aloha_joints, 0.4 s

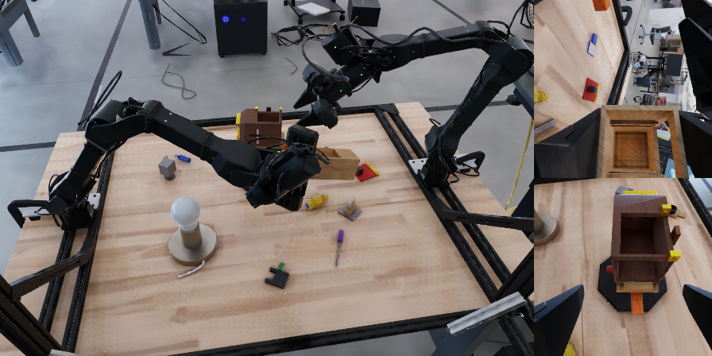R joints -18 75 58 -26 -8 -6, 97 -100 207, 11 73 -67, 99 -16 -1, 79. L joints -19 128 100 -12 -63 -127, -40 -96 177, 72 -63 -30, 22 -20 95, 53. Camera -659 95 726, 72 -11 -69, -15 -99 0
[-0.340, 2.233, 1.749, -0.218, -1.102, -2.217, 0.67, -0.310, 1.313, 1.006, -0.446, -0.138, -0.103, 0.99]

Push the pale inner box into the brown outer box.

[-0.340, 2.233, 1.749, -0.218, -1.102, -2.217, 0.15, -0.182, 0.939, 0.756, -0.417, -0.140, 0.004, 1.00]
